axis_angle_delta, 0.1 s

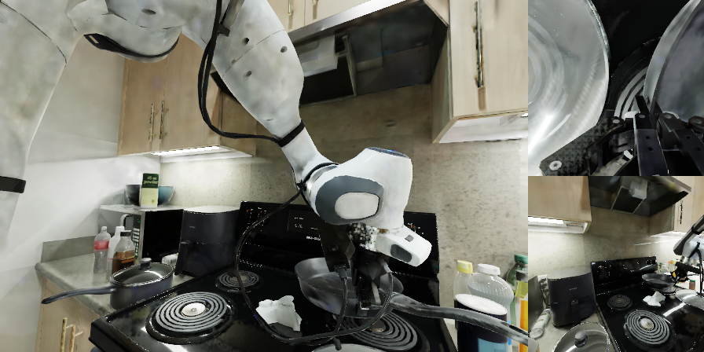R 508 -320 82, 33 10 -94, 90 27 35, 6. Camera -25 -296 326, 92 37 8, 37 -93 3

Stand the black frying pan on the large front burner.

position: -1.9 4.6 3.3; rotation: -0.11 0.19 0.98 2.5; gripper: 0.0
